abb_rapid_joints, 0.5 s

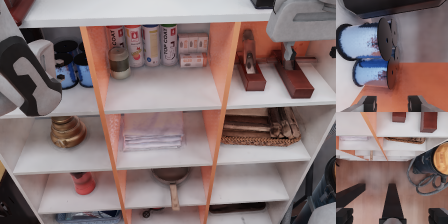R joints 0 -43 1 -145 0 103 46, 327 -300 619, 1 -1 -100, 1 -100 1, 78. L joints -46 14 50 -138 -141 126 106, 589 292 429, 87 -41 -26, 23 -12 97, 33. Camera -141 10 907, 74 -4 -67, -6 -100 -1
T_ROB_R: MoveAbsJ [0.4,-43.1,0.8,-145.4,0.3,103.0,45.5], vmax, fine, tool0;
T_ROB_R: g_MoveTo 78.0;
T_ROB_L: MoveAbsJ [-46.0,14.1,50.0,-138.5,-141.0,126.3,106.2], vmax, fine, tool0;
T_ROB_L: g_MoveTo 33.0;

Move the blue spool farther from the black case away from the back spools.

T_ROB_L: MoveAbsJ [-45.3,17.8,49.0,-136.6,-142.9,125.5,104.7], vmax, fine, tool0;
T_ROB_L: g_MoveTo 32.9;
